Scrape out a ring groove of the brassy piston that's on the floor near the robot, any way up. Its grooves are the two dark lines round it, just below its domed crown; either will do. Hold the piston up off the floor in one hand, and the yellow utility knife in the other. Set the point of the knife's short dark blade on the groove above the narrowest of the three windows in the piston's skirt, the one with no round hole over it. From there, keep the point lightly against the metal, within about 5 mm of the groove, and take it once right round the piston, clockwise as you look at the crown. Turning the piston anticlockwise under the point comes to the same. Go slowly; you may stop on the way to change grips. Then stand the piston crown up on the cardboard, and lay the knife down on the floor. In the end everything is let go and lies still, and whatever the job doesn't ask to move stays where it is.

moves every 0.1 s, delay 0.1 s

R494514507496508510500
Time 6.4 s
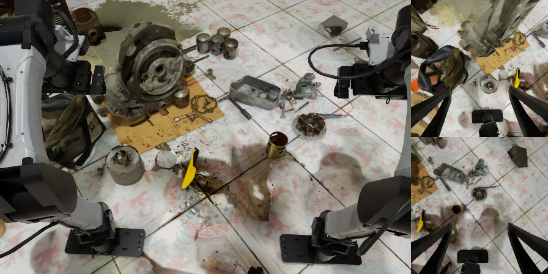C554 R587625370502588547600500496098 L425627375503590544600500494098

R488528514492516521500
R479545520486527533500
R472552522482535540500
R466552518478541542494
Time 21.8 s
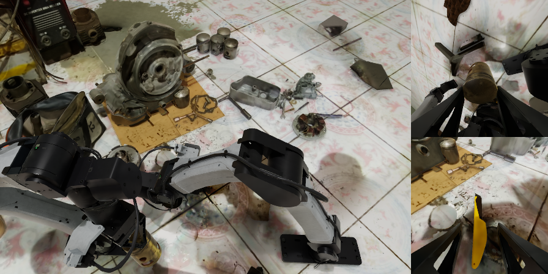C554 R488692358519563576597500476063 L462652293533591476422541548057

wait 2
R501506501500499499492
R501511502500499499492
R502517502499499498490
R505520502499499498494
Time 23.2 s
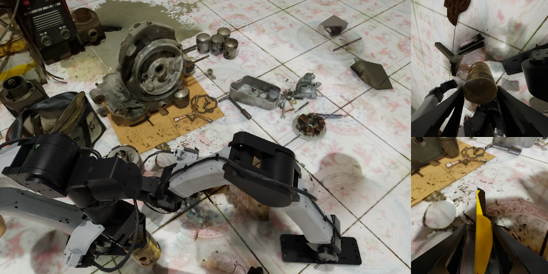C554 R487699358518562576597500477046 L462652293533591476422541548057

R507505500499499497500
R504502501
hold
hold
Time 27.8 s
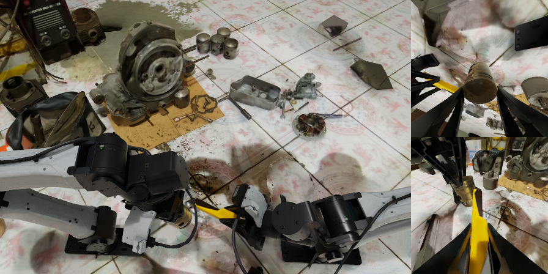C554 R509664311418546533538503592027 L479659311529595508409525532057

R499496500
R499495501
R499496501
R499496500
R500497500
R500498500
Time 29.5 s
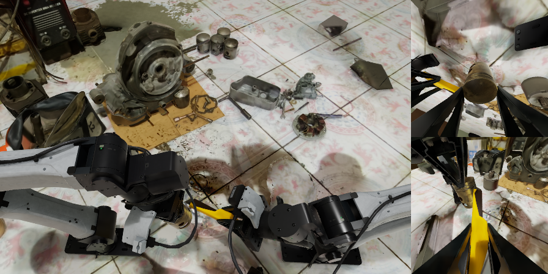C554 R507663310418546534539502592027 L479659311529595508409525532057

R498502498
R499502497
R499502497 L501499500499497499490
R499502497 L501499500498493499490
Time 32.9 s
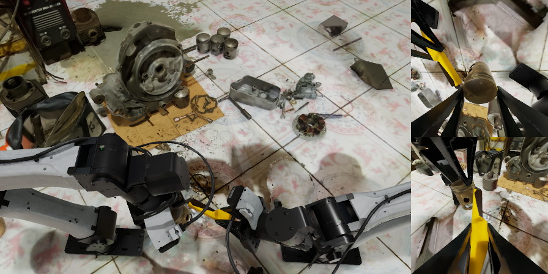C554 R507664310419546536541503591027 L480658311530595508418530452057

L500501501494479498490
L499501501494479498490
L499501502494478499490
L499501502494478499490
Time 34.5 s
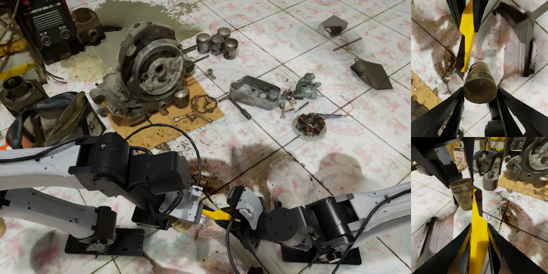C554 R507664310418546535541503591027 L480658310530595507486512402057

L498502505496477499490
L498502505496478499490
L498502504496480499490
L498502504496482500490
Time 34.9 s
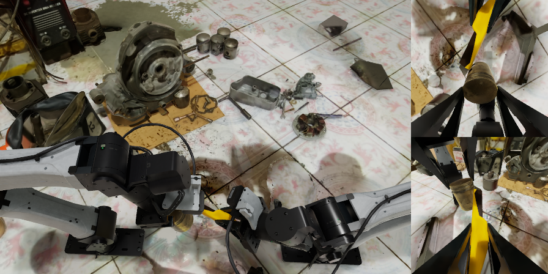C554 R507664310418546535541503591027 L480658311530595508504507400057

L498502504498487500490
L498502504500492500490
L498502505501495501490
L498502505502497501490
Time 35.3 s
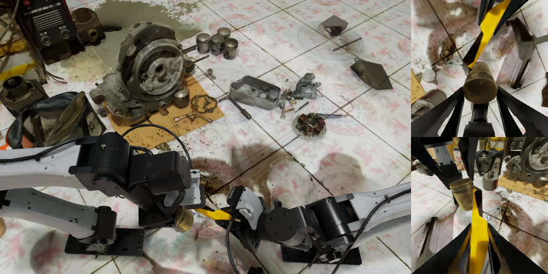C554 R507664310418546535541503591027 L480658310530595507514503401057

L498502505502498501490
L498502505502498501490
L498502504
L498502504
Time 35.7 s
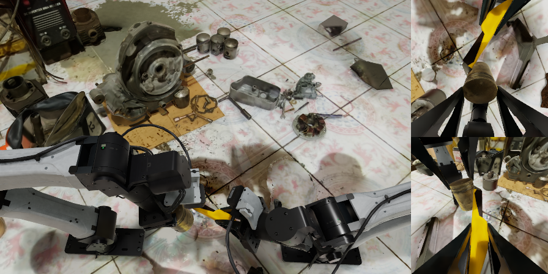C554 R507664310419546536541503591027 L480658311530595508515503401057

L498502504
L498502503
L498502502
L498502502
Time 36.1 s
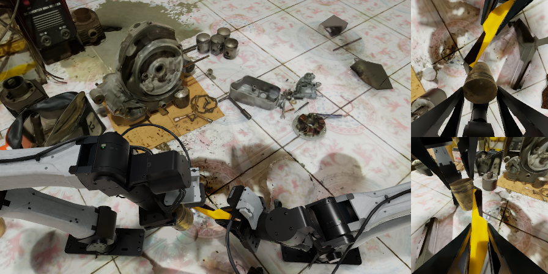C554 R507664310419546536542503591027 L480658311530595509516504401057

L498502501
L498502501
L498502501
L499502501
L499502501
L499502501
L499502500
L499501500
L499501500
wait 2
L499501500499497500490
L499501500498493500490
L499500500496487499490
L500500500494483498490
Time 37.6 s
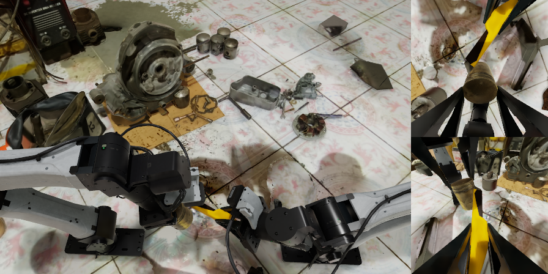C554 R507664310419546536542503591027 L480658312529595510522503403057

L500500500493480498490
L500500500493479498490
L500500500493478498490
L500500500492477498490
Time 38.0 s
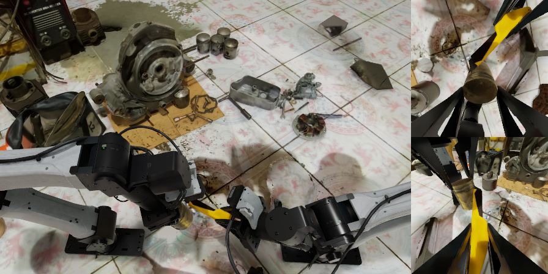C554 R507664310419546536542503591027 L480658312529595510537498407057

L500500500492477498490
L500500500492477498490
L501499500492477498490
L501499500492477498490
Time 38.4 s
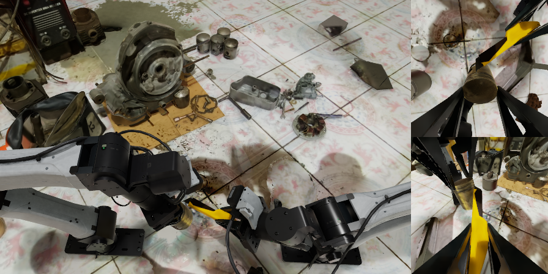C554 R507664310419546536541503591027 L480659312528595510555492417057

L500499500492477497490
L501499500492477497490
L501499500492477497490
L501499500492477497490
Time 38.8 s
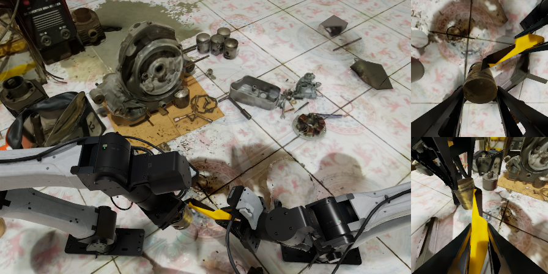C554 R507664310419546536541503591027 L479659312528596510571487431057

L501499500492477497490
L500499500492477497490
L500499500492477497490
L501499500492477497490
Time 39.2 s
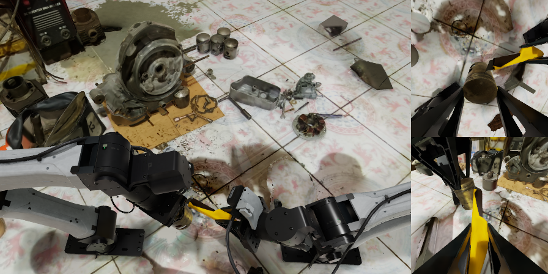C554 R507664310419546536541503591027 L479659312528596510583481448057

L501499500492477497490
L501499500492477497490
L501499500492477497490
L500499500492477497490
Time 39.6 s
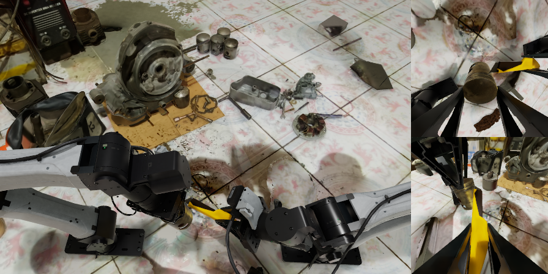C554 R507664310419546536541503591027 L479659312528596510592476470057

L500499500492478497490
L500499500493480497490
L501499500495486498490
L501499500496491498490
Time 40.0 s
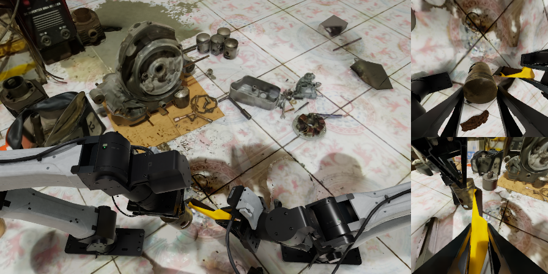C554 R507664310419546536541503591027 L479659312527596510596474486057

L501499500497495499490
L501499500498496499490
L501499500499497499490
L501499500499497499490
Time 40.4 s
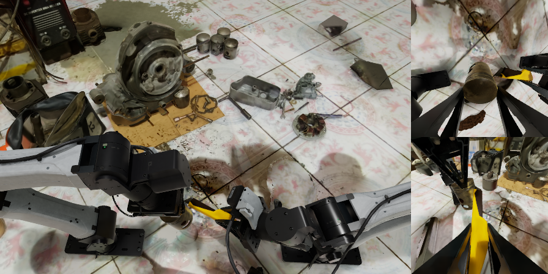C554 R507664310419546536541503591027 L479659312527596509596474489057

hold
hold
hold
R509497503
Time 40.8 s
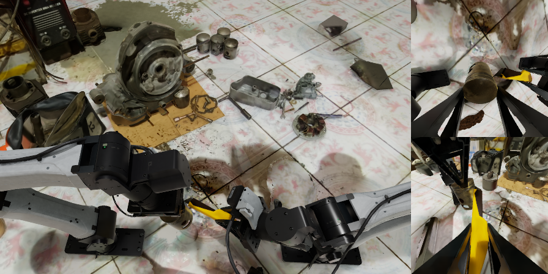C554 R507664310419546536541503591027 L479659312527596509596473491057

R518494506
R529491501 L495510510497492505490
R534484500501503502490 L489521517494485511490
R531479501501507505490 L482536525488478518490
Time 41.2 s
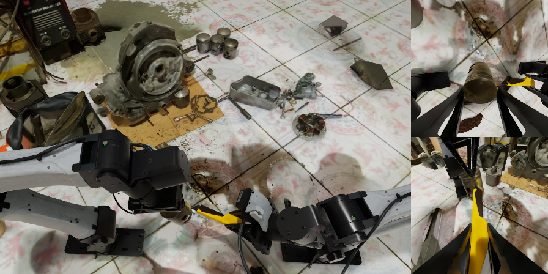C554 R516667305419553526531501595027 L478660317524596514597475502057

R525469508500512509490 L478546527484474522490
R517465515500516512490 L482549518483480517490
R512467518499517513490 L489548507485487510490
R506470521499517513490 L496536495488495503490
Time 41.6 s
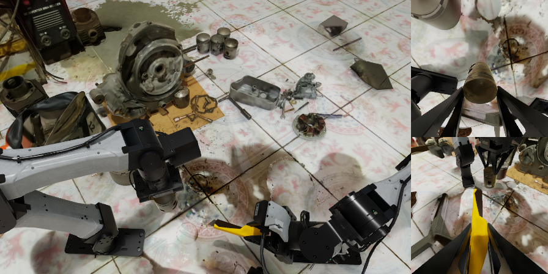C554 R523665301419554523527499596027 L471677330499600507594499534057

R502472521499516513490 L499528488490500501490
R500474521500515511490 L501520486491503500490
R500476519501513510490 L501518486492503500490
R500478518501512509490 L501513486492503500490
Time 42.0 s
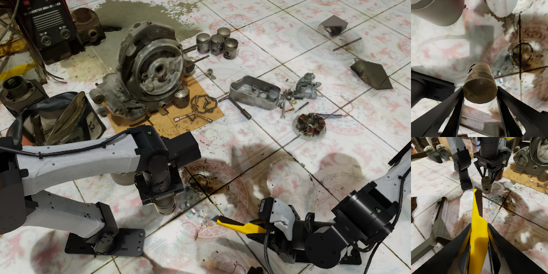C554 R524664302419553526531502595027 L470682330498600506594500535057

R501478517502512508490 L501508486492503499490
R501482516502510507490 L502505487492503499490
R500487513502508506490 L502505487492503499490
R500493510503506503490 L503504487493503499490
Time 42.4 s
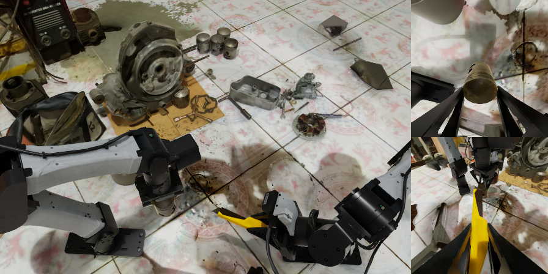C554 R524660305418548531537504593027 L470683329497600505594501535057

R500495507502504503490 L503504487493503499490
R500496504501502502490 L502504489494503499490
R500498502 L501503492495502499490
L501501494497502499490
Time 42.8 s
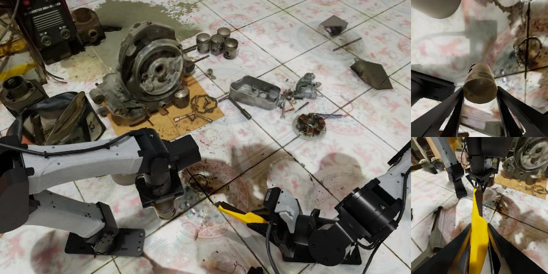C554 R524659306418546534540503592027 L470684328498600502594501534057

L501501495497501500490
L500501495
L501501496
L501501496
L501501496
L501501496
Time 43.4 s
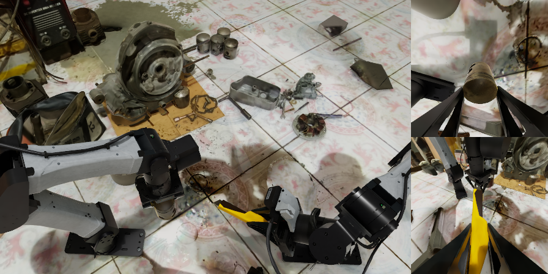C554 R524658307418546534540504591027 L470684328498600502594501534057

R500501498 L501501496
R500501498 L502501497
L502501497
L501501496
L501501496
L501501496
L501501496498500499540
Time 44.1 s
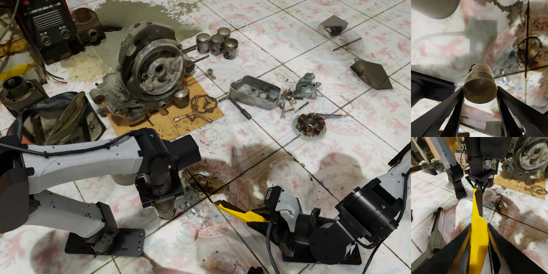C554 R524658307418546534540504592027 L471684328498600501594501534060

L501501497498500499540
L501501498499500500531
L499499505503500501500
L498499507505500501500
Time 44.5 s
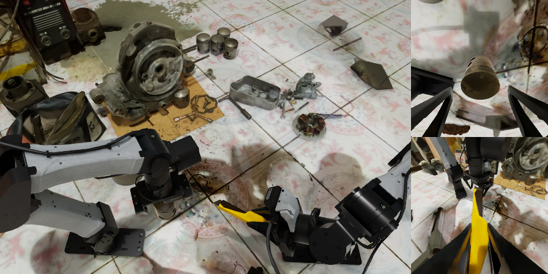C554 R524658307418546534540504592027 L471685325500600495594502534095

L498498507505500501500
L497498506504500502500
L498498506504514501500
L500498505503527500500
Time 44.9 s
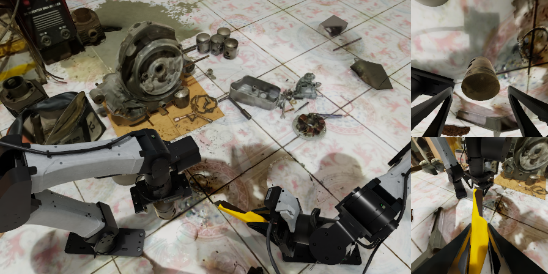C554 R524658307418546534540503592027 L471685326499600497595502532095

L500498503502547499500
L501498501502561499500
L501498501501572499500
L500498500501577499500
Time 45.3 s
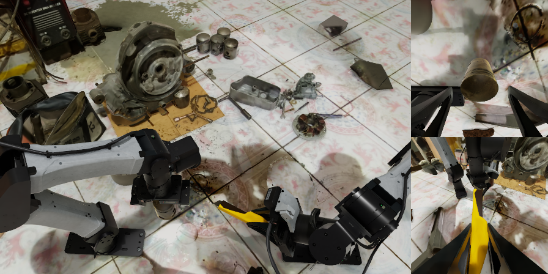C554 R524658307418546534540503592027 L471685326498600499598501482095

L500499500501580499500
L500499500501582499500
L500499499500583500500
L500499499500584500500
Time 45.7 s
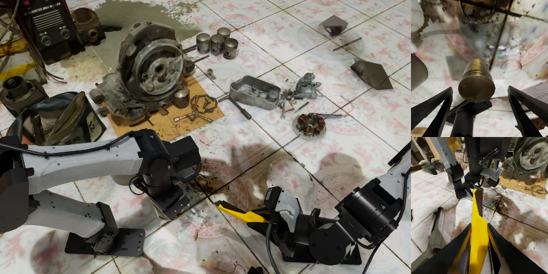C554 R524658307418546534540503592027 L471684326499600499558500418095

L500499499500584500500
L501499499500584499500
L501499498500583499500
L501499498500583500500
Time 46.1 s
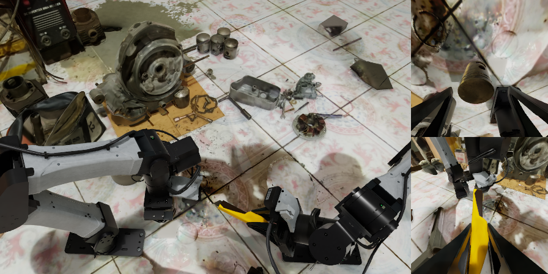C554 R524658307418546534540504592027 L471684327499600499471499404095

L501499498500577500500
L501499498500572499500
L501499498499559499500
L501499498499549499500
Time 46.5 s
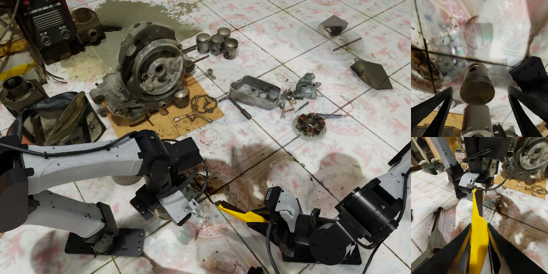C554 R524658307418546534540504592027 L471684326499600500422499438095

L501499498499532499500
L501499498499519499500
L501499498499510499500
L501499498500505499500
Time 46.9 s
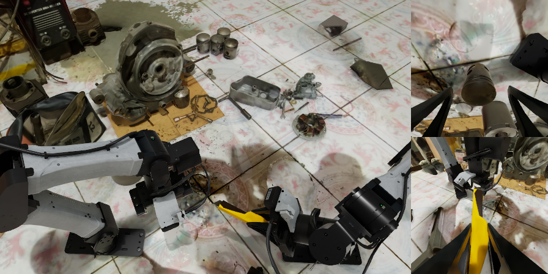C554 R524658307418546534540504592027 L471684326499600500409499460095

L501499499500503499500
hold
hold
hold
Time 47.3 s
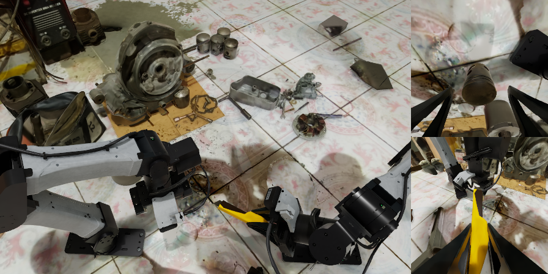C554 R524658307418546534540504592027 L471684326499600500407499462095

L501500501
L500500504
L500500503
L500500502
L500500502
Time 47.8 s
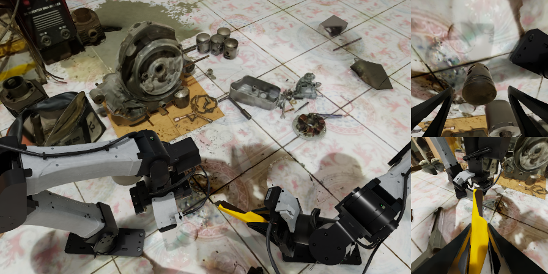C554 R524658307418546534540504592027 L471684326499600500407499464095

L500500502
L500500502
L500500502
hold
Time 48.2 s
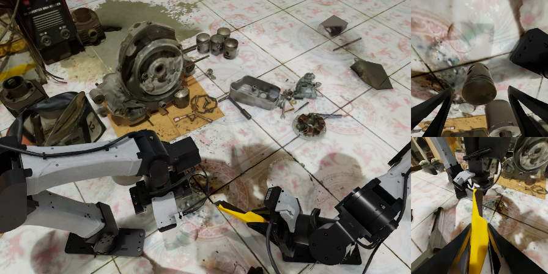C554 R524658307418546534540504592027 L471684327499600500407499463095

hold
hold
hold
hold
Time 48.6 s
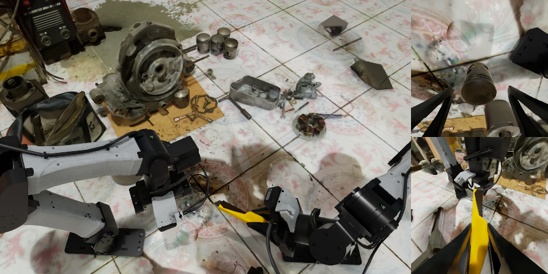C554 R524658307418546534540504592027 L471684327499600500407499463095

L502499500
L502499500500500499460
L502499500500500499460
L501498500500500499460
L501498500499500500460
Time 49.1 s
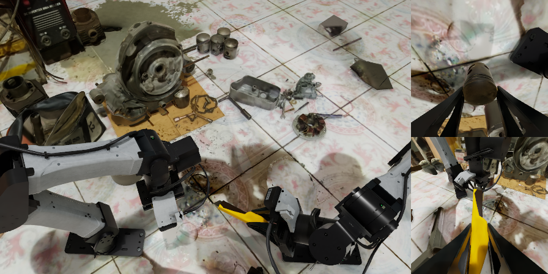C554 R524658307418546534540504592027 L471684327499600500407499463057

L502499500500500499460
L502499501500500499460
L502481499501502499490
L503464497501504499490
